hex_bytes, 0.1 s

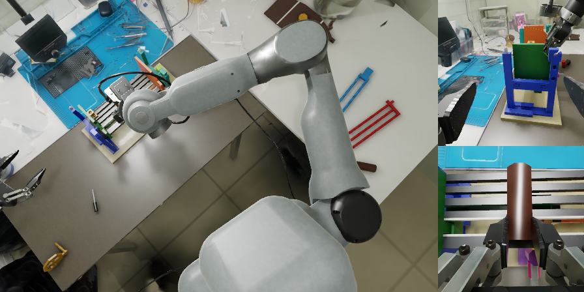R -279 953 376, -37 86 35, 71 2 70, 23. L -481 861 197, 53 17 83, 84 -1 -54, 83. Camera 1074, 0 96 26, 100 0 0

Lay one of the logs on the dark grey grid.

7F28008047F17E27F68A280080080080080080029F
